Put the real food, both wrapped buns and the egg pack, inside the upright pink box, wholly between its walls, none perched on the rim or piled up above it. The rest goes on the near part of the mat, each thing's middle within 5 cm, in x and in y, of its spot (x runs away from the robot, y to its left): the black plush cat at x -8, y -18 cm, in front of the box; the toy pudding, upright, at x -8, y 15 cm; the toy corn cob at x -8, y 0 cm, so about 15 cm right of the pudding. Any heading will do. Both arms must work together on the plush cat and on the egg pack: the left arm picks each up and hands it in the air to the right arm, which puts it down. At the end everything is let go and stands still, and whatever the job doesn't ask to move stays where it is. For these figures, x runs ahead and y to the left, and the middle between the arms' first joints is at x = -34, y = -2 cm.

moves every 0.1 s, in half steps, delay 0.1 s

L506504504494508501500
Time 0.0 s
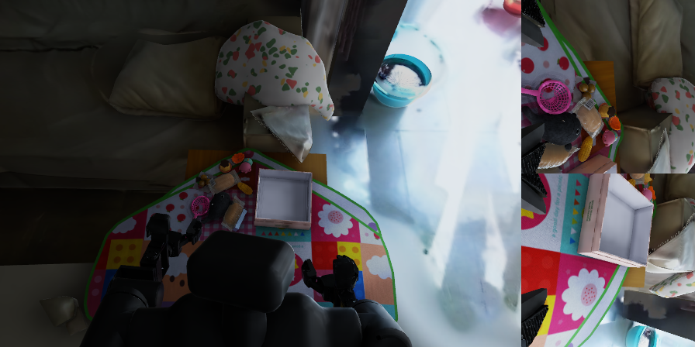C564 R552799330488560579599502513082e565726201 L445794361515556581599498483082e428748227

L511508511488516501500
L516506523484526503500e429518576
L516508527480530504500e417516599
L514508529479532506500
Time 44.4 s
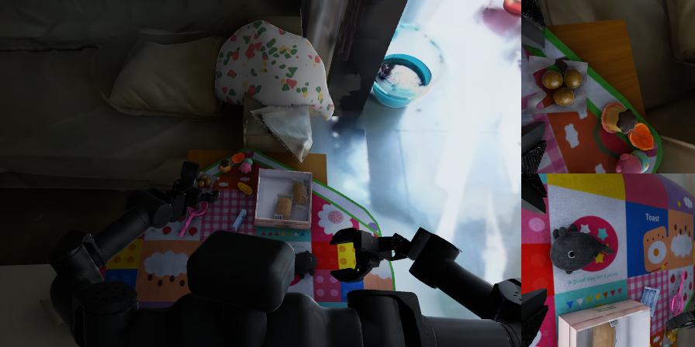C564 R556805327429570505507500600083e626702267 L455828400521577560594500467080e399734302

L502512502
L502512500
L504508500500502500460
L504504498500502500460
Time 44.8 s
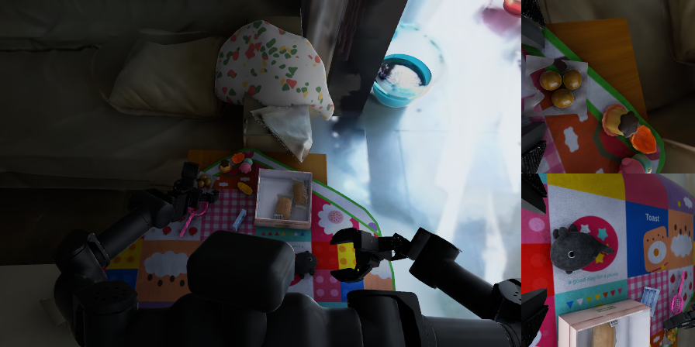C564 R556805327429570505507500600083e626702267 L455829401521577560594500467080e401735303

L502500500500500500460
L499508494498500502460
L499510492498500502460
L499510492498500502460
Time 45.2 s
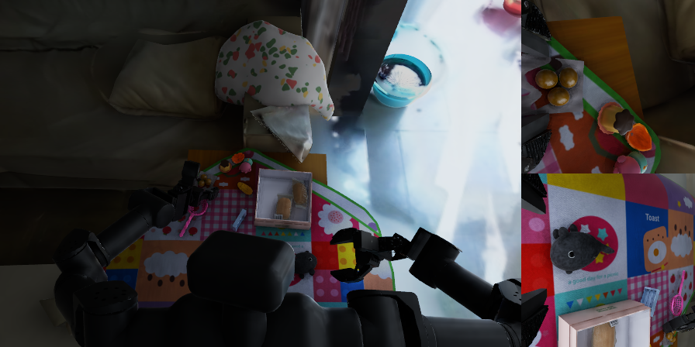C564 R556805327429570505507500600083e626702267 L456829402522576561594500466064e401735303

L499508492
L499488492
L499466492
L498430500
L499402510
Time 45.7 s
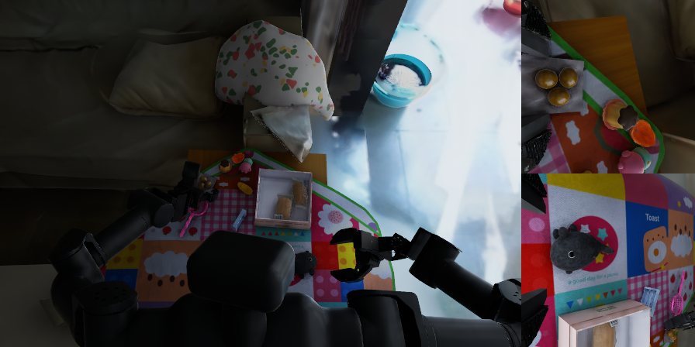C564 R556805327429570505507500600083e626702267 L456826399521578559594500466064e399733303

L501400512e471478491
L501412508e479484492
L499450506
L498480506
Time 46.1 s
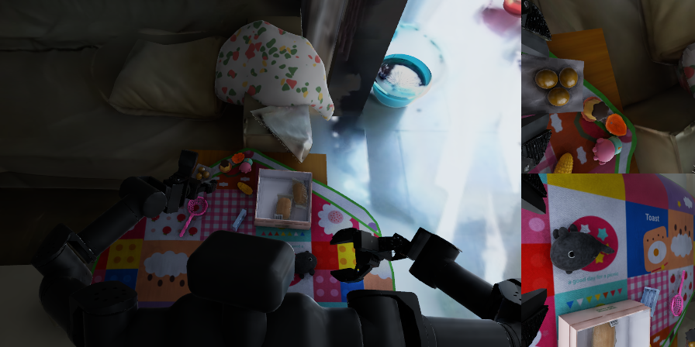C564 R556805327429570505507500600083e626702267 L456810400522577560594500466064e394729302

L498496504
hold
L500496502
L500496502
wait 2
R481484510498494500500 L511494487500506498490
R464466521496488502500 L520492472496512498490
R445460537498484502500 L527492462494518499490
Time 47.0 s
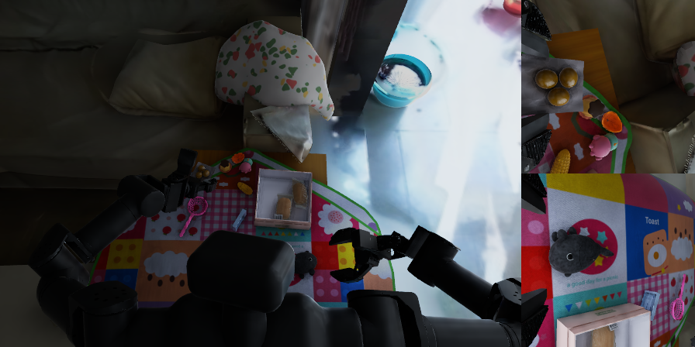C564 R554804327429571501504502600083e626703267 L457807399524577559593499464064e392728301

R440470543498484502500 L532492459494518499490
R434472545498484502500 L532490459496518500490
R461482531500492500500 L520496474498512500490
R459486529498490502500 L518496473496512500490
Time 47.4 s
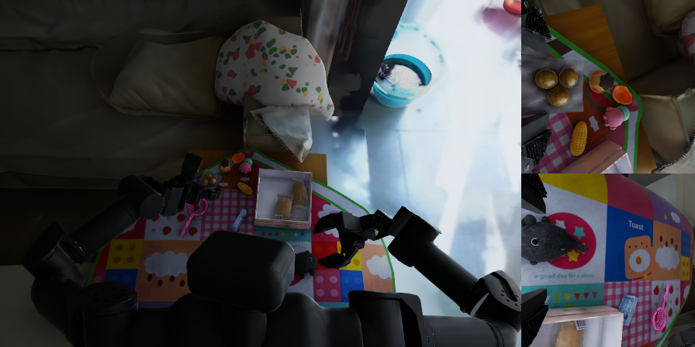C564 R543798334429570492493505600083e622714272 L463805392531579553588497453064e390726301

R449492530494486499500 L525492464494516498490
R432486542496486502500 L532488457494520498490
R459490529498492500500 L518494471498512500490
R462492527498490500500 L518494473498512500490
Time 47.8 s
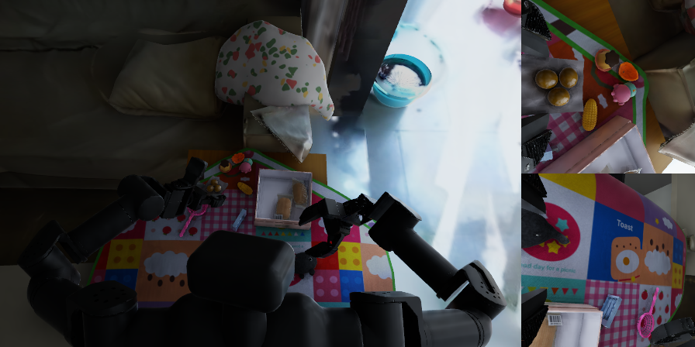C564 R533796340430569483484508598083e615723279 L467804385537580547583495444064e389725301

R451492532496486500500 L525494464496516500490
R432486540496484502500 L532490457494520499490
R462492527498492500500 L520494474496512500490
R462492527496492500500 L518494475498512500490e502504498
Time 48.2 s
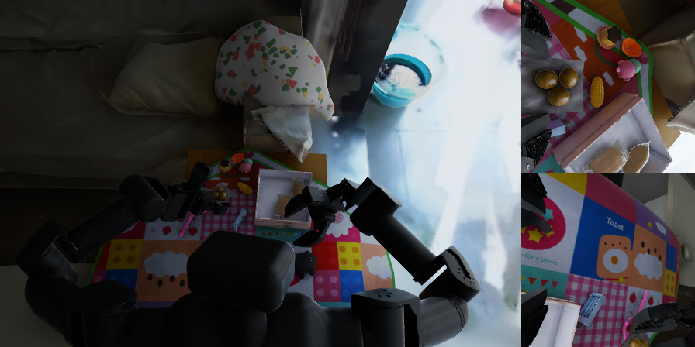C564 R523794345431568475475510596083e607729289 L472802378542581541577492436064e388724301

R451492532494486499500 L525494462496516500490
R434486541496484502500 L534490455494518498490
R464492527498490500500 L524492474496512498490
R464494525496490500500e452510540 L522492474496512498490
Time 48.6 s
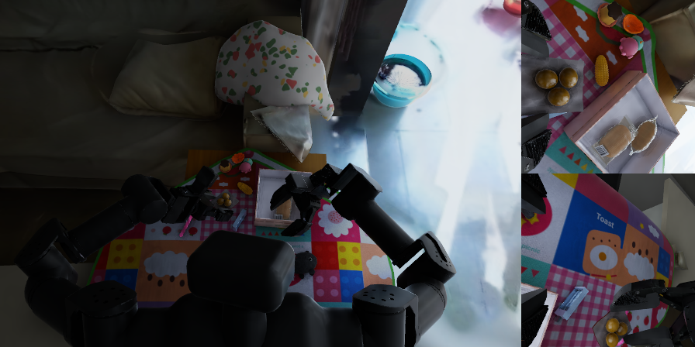C564 R514792350434567467467513594083e598732298 L476801372546582535570490430064e388724301

R451492532494486499500e435508553 L527492464496516500490
R433486538496484502500 L534490455494520499490
R464492527498492500500 L522494472496514498490
R463506515498494500500 L527492468498516498490
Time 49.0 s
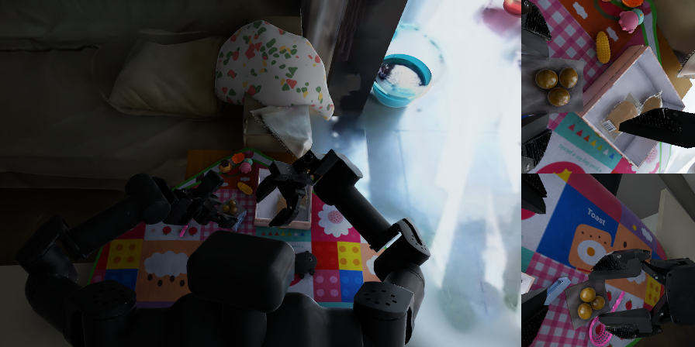C564 R503790357437566459458516589083e585734309 L481799365550583526562487423064e388723302

R455514508498492500500 L532492459496518500490
R451510504498492500500 L529490460494518499490
R472516498e481492516 L525492470496514498490
R481522488e493496507 L520494478498510500490
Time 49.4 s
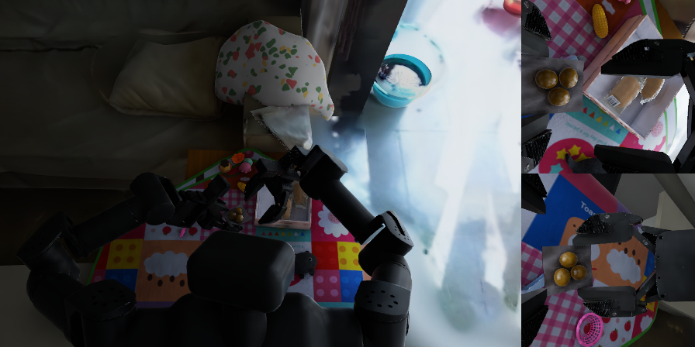C564 R495792358439565455455517587083e577734313 L486798358553583518553484417064e389722304

R485522485 L516496477498508500490
R487514489 L515494483498508498490
R487512491 L507498491
R489512491
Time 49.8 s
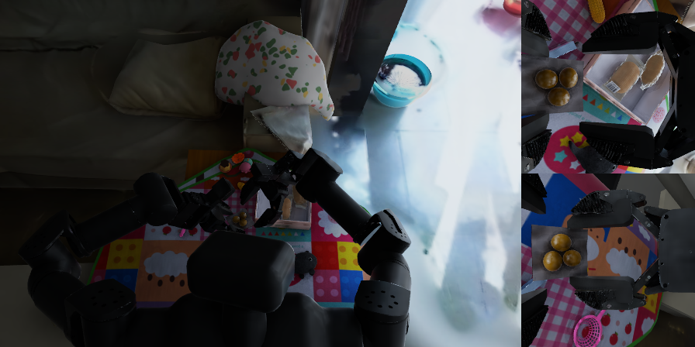C564 R492795356439565455454517587083e576734314 L489797354555583514548482414064e390722305

R491512491
R491512491
R489512491
R491510493
